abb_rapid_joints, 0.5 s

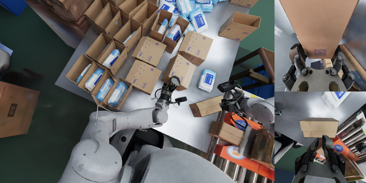R joints -1 -37 -5 -105 -9 11 71, 410 -192 183, 13 12 -99, 69 -72 0, 11. L joints 70 -71 -24 -81 163 3 -61, 453 98 106, 99 4 -12, -12 30 -94, 98. Camera 161 203 858, 18 7 -98, 42 -91 1
T_ROB_R: MoveAbsJ [-1.3,-37.4,-4.6,-105.3,-9.3,11.4,71.0], vmax, fine, tool0;
T_ROB_R: g_MoveTo 11.0;
T_ROB_L: MoveAbsJ [69.6,-71.4,-23.7,-80.8,163.3,2.7,-61.0], vmax, fine, tool0;
T_ROB_L: g_MoveTo 98.0;

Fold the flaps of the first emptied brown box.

T_ROB_R: MoveAbsJ [-1.8,-36.1,-0.5,-104.6,-9.1,24.2,62.7], vmax, fine, tool0;
T_ROB_R: g_MoveTo 61.9;
T_ROB_L: MoveAbsJ [63.1,-68.9,-14.5,-81.7,161.9,-6.5,-66.7], vmax, fine, tool0;
T_ROB_L: g_MoveTo 87.8;
